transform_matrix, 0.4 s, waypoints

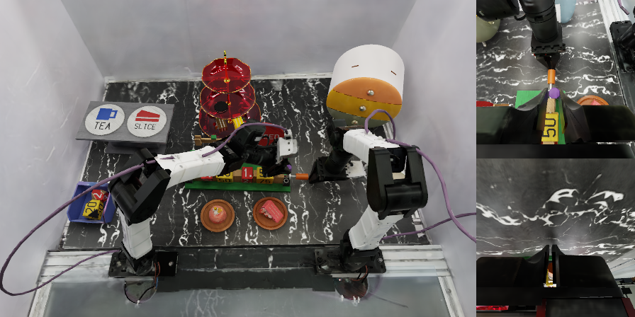R 263 -237 20, -5 9 -99, -100 4 6, 5. L 250 -136 128, -1 -91 -42, -100 4 -5, 16. Camera -189 3 940, 51 1 -86, -1 -100 -2
right matrix: -0.043 -0.998 -0.054 0.263 -0.995 0.038 0.093 -0.237 -0.091 0.058 -0.994 0.020; gripper: 0.005
left matrix: -0.062 -0.998 -0.012 0.250 -0.419 0.037 -0.907 -0.136 0.906 -0.051 -0.421 0.128; gripper: 0.016

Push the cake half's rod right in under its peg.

right matrix: -0.050 -0.999 -0.020 0.263 -0.995 0.048 0.093 -0.223 -0.092 0.025 -0.995 0.029; gripper: 0.004
left gripper: 0.001
